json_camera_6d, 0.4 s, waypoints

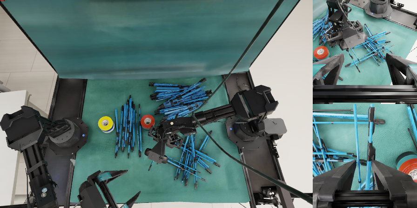R 39 176 862, -1 43 90, -91 -38 17, 20. L -79 244 565, 74 -27 62, 58 73 -37, 70. Camera 980, 0 -43 -90
{"right": {"position": [0.039, 0.176, 0.862], "rotation": [-0.414, 0.820, -0.395, -0.910, -0.376, 0.172], "gripper": 0.020}, "left": {"position": [-0.079, 0.244, 0.565], "rotation": [0.351, -0.624, -0.698, 0.576, 0.732, -0.365], "gripper": 0.070}}

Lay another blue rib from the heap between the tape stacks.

{"right": {"position": [-0.012, 0.147, 0.871], "rotation": [-0.320, 0.854, -0.410, -0.944, -0.325, 0.058], "gripper": 0.000}, "left": {"position": [-0.079, 0.244, 0.565], "rotation": [0.352, -0.624, -0.698, 0.576, 0.732, -0.364], "gripper": 0.070}}
